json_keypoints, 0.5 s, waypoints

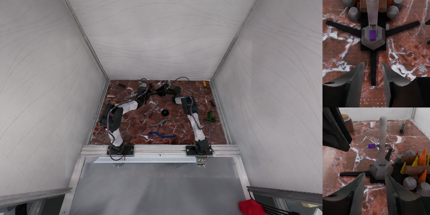R 513 40 98, 8 98 17, 100 -8 0, 29. L 461 142 106, 86 -5 -50, -4 -100 2, 25. Camera -178 4 964, 51 -1 -86, 0 -100 1
{"right": {"points": [504.2, -78.2, 77.0, 488.9, 41.6, 97.5, 537.8, 37.8, 97.6]}, "left": {"points": [357.4, 147.2, 166.3, 460.1, 119.4, 106.5, 461.8, 164.1, 105.4]}}

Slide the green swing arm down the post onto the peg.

{"right": {"points": [483.4, -110.9, 78.2, 467.2, 13.3, 95.8, 545.7, -1.6, 91.2]}, "left": {"points": [333.9, 168.3, 171.9, 431.3, 141.2, 103.4, 433.1, 186.1, 103.0]}}
